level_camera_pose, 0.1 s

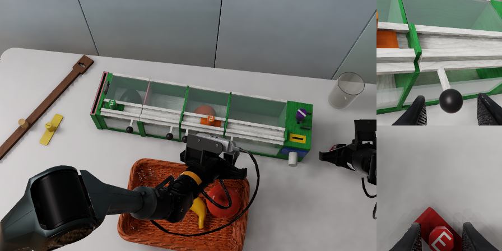R 396 913 341, 1 87 50, 100 0 -2, 31. L 93 841 316, 58 50 65, 82 -41 -41, 35. Camera 939, 0 91 41, 100 0 0
R599728335501587550600500498031 L523710329558550565582459459035

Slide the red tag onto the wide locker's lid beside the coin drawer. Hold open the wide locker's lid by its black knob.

R599728335501587550600500498030 L525711331558549565581458459036
